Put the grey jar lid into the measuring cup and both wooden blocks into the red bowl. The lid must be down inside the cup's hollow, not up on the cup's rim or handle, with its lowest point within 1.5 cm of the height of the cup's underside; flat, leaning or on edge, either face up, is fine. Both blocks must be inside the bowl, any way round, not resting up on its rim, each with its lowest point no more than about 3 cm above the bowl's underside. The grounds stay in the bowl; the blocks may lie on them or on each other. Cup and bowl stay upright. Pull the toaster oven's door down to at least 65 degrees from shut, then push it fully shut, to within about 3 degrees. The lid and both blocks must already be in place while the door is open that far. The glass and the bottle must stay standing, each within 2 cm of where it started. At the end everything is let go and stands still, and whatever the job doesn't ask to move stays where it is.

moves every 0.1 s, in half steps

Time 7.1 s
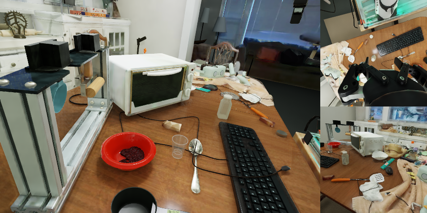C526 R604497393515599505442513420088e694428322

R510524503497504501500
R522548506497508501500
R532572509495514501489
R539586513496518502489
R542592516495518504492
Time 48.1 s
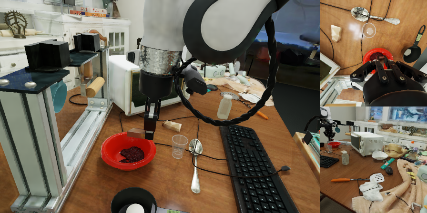C526 R506571346497600499495499400022e608443338

R449508472503488495490
R459506478503490495490
R475510487505492496490
R487512495505494496490
R497514498505494496490
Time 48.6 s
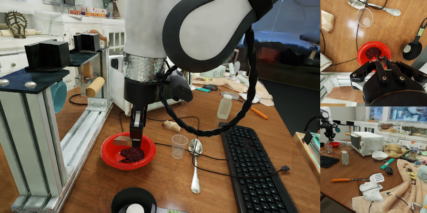C526 R499575342498600499501499400022e603449337

R500512500505494496490
R500510500504496498490
R500510500
R500508500
hold
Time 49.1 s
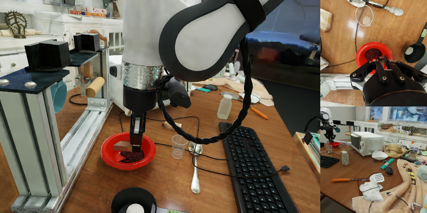C526 R499578342499600499502499400022e601451337

hold
R497494501
R497492501
R497492501
R499494502
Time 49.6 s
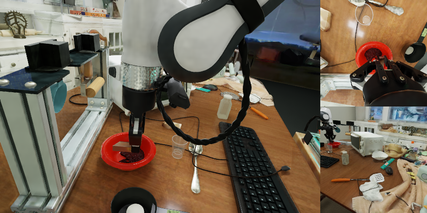C526 R499578342499600499502499400022e601451337

R501496503
R502496504
R504498505
R503498506
R504498505
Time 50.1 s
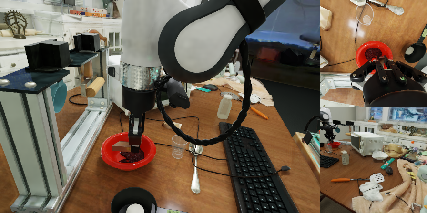C526 R499578342499600500503500400022e601451336

R503498502
R504498500
R503498499
R503498499
R504528500
R503558502
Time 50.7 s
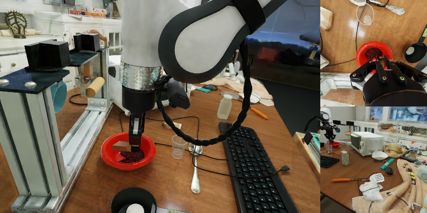C526 R499579342499600500503500400022e601452336

R503570502
R499572502
R497554501
R494532499
R490514497497498501514
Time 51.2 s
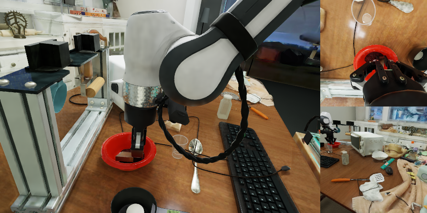C526 R500588343499600501503501400022e598455336

R490506497497498501509
R490506497497498501509
R491506495
R493506496
R493508496
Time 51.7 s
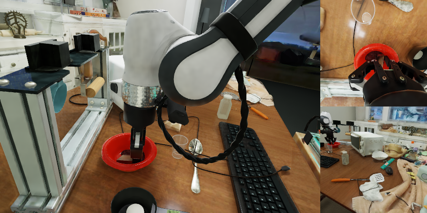C526 R500588343499600501503501400030e598455336

R494508499
R496506500
R497504501
hold
hold
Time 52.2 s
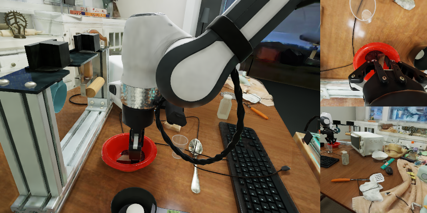C526 R499589343499600500504500400030e597456337

R501476498
R503454499
R508414502
R516378505
R538388530501506498509
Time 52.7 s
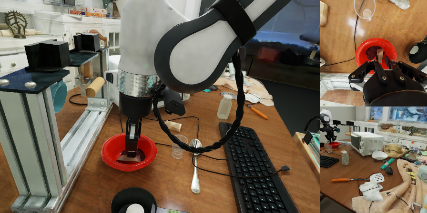C526 R496580343497600500504500400032e600453337

R558412555502512501509
R577446571503516502506
R591474582503520502509
R590486579504520505509
R588490575503520506509
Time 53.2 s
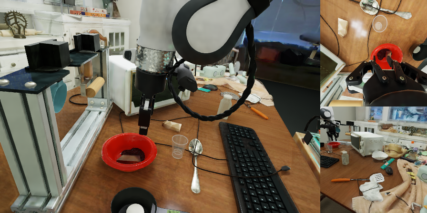C526 R504572357494600501495501400047e607445341

R586488574503522506508
R586484574502522508505
R586482571500522507505
R584482570499522509500
R584482570499522509500
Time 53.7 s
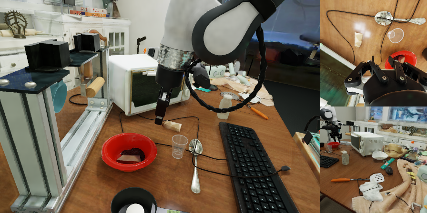C526 R514572372490599504484503401054e613440345

R582484569499520509500
R580490568498520511500
R578498569498520511500
R575502565498520511500
R558522551498516508500
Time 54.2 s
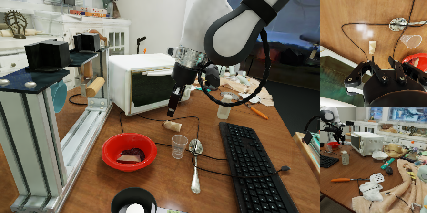C526 R524574386485599506473502404054e617437349

R543534533499510506500
R528540516500506504500
R517544507
R510542506
R509528505
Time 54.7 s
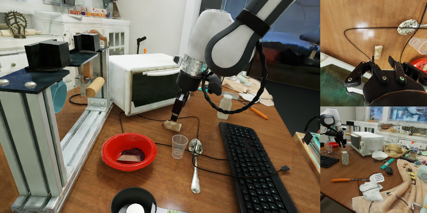C526 R528581391483598506469501405054e614439352

R507522504
R501516503
R499516502
R496518502
R496520502
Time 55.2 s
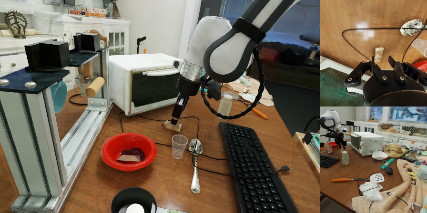C526 R529585392483598506469501405054e612441353

R498520503499504502500
R498516503
R498510503
R498504503
hold
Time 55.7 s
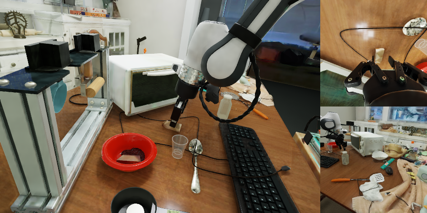C526 R528587392484598506468501405054e611443354

hold
hold
hold
hold
hold
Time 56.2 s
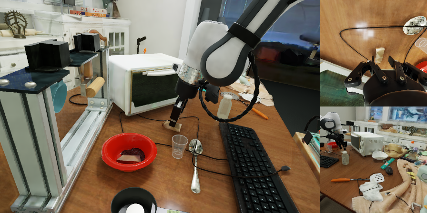C526 R528587392483598506467500406054e610443354

hold
R500516500
R495534501
R495538501
R494536503
R491524504
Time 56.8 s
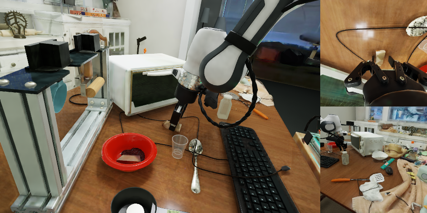C526 R528592392483598506467500406054e608445355

R491512504
R491502504500502500460
R492498502500502500460
R495498501500502500460
R497500501500502500460
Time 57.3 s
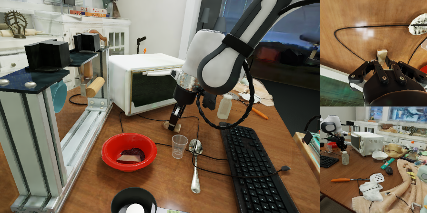C526 R527593393482598506467500406029e608446355

R500502500500502500469
R500502500500500500473
R500502500500500500473
R500502500500500500473
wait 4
R505480499
R509458496
R512414488
R515372479
R500360449499492497490
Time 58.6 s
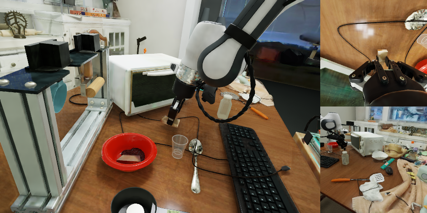C526 R524585392481598507468500405028e610443353

R488364418499484495490
R477404405499480495490
R471444408499482495490
R465474421501482494490
R476490451501488494490
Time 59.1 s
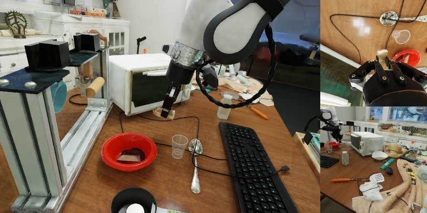C526 R517571376480598503479499402028e616437347

R467494453501488494490
R460498451502488497490
R447498441502484497490
R459498452502488497490
R455498450501488494490
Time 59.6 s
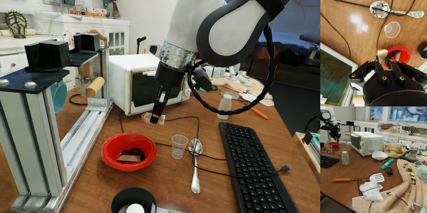C526 R508571366480598502488499401028e613439344

R452496448503486495490
R443496439503484495490
R458496454502488497490
R459504455502490497490
R464508463503490495490
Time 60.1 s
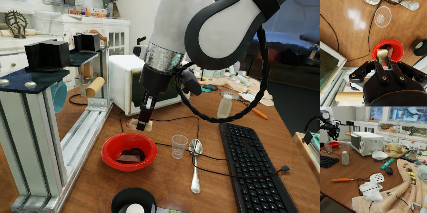C526 R499571356480598500497499400028e609443342

R464510463503490495490
R467510466503490495490
R471508471503490495490
R482512483505492496490
R491514492505494496490
